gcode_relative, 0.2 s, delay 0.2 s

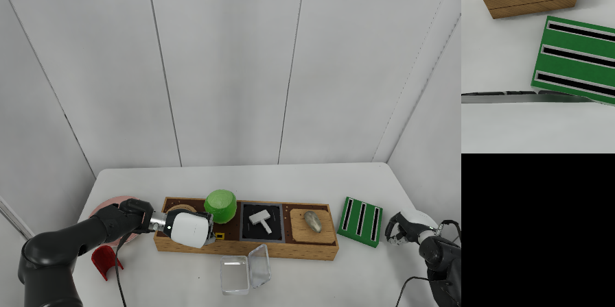R 462 -452 55, 14 52 -84, 97 -26 0, 0, tips -55 142 169, -50 164 163, -41 122 106, -58 127 97, -85 124 93. L 487 105 84, 61 -35 -71, -50 -87 0, 9, tips -6 138 182, -6 166 177, 5 124 115, 24 129 113, 45 130 116. Camera 13 36 834, 74 -1 -68, -2 -100 -1

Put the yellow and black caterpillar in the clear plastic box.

T1 G91 G1 X0.0 Y0.0 Z0.0 A0.0 B0.0 C0.0 S0.0
T2 G91 G1 X-1.0 Y-0.4 Z20.5 A0.0 B0.0 C0.2 S0.0
